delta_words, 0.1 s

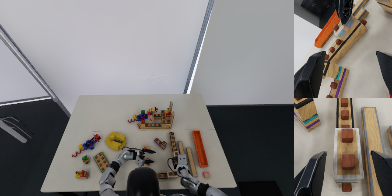R 197 942 337, -3 53 85, 100 -1 5, 48. L 40 923 336, 98 22 1, -17 78 -61, 58. Camera 1015, 0 74 67, 100 0 0

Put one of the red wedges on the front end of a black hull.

R right 29 up 25 away 9 tipaway 5 cw 6 tipleft 2 close 1 L left 3 down 1 near 3 tipnear 13 cw 1 tipleft 7 open 1
